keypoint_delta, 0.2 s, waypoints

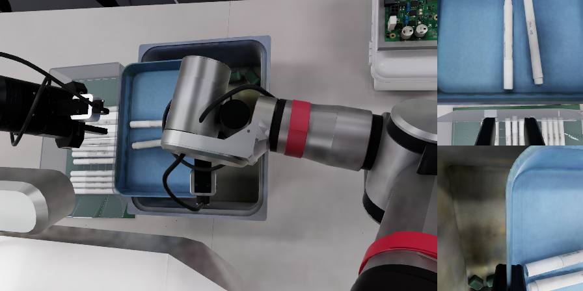R -210 701 121, -23 97 0, -97 -23 2, 2. L -416 667 159, 46 89 -1, -2 0 -100, 27. Camera 856, -26 96 15, 97 26 0

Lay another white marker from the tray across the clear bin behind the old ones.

R501500500495499500504501500 L547479501500500495501500504
